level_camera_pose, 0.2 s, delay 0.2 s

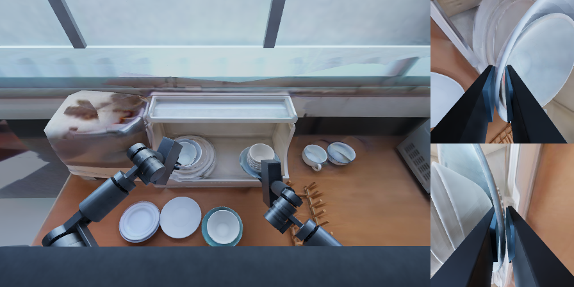R 193 720 397, -4 77 64, 7 64 -76, 7. L -149 688 429, 19 89 41, 38 -45 81, 10. Base. Camera 827, 1 79 62, 100 -1 0
R548680349496577564507564424007 L463672357519589541538455581010 B500500500

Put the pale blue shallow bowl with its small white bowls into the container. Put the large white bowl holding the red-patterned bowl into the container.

R548686366496576565505565424000 L463678371519589541537454581000
